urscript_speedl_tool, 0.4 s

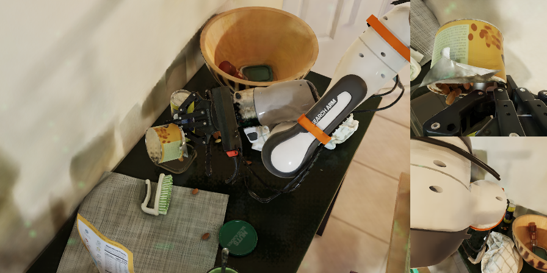R -82 927 777, -93 35 6, -20 -65 74, 8. Camera 1049, 0 78 62, 100 0 0

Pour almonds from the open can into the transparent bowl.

speedl(in_tool([0.000, 0.000, 0.001, 0.00, 0.00, -0.01]), a=5)
rq_move(255)
